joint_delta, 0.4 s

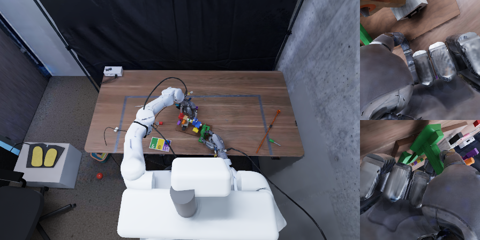R joints -90 -29 -19 -112 -24 1 -24, 404 -82 61, 44 74 -50, -86 51 1, 15, tips -48 -153 236, -46 -176 237, -25 -147 137, -3 -149 133, 15 -155 126. L joints -18 11 107 -43 -25 -4 -44, 540 -23 37, -67 1 -74, 73 -16 -67, 0, tips -60 166 218, -65 171 223, -35 153 129, -16 156 127, 5 164 120. Camera -160 41 1321, 48 2 -88, -1 -100 -2

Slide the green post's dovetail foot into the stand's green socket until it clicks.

R506495505508506510505485t500500500 L511487499531503485499500i500500500r500500500
